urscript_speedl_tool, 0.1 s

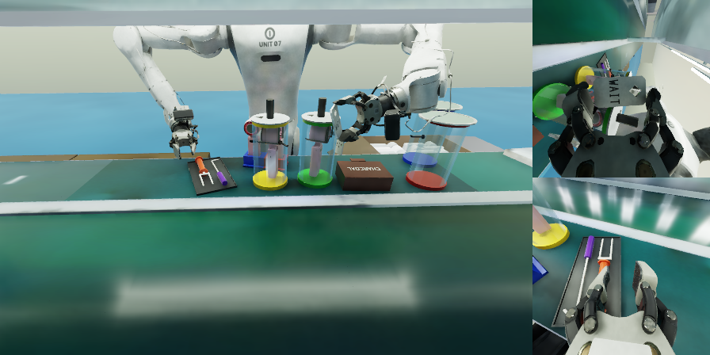R -294 361 811, 35 32 -88, -93 -3 -37, 41. L 195 198 653, -94 28 -18, -28 -96 -3, 91. Camera 441, 0 50 87, 100 1 0

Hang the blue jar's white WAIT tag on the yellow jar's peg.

speedl(in_tool([0.000, 0.000, 0.000, 0.00, 0.00, 0.00]), a=5) # right
rq_move(165) # right
speedl(in_tool([0.010, -0.131, 0.270, -0.41, -0.80, -0.01]), a=5) # left
rq_move(149) # left
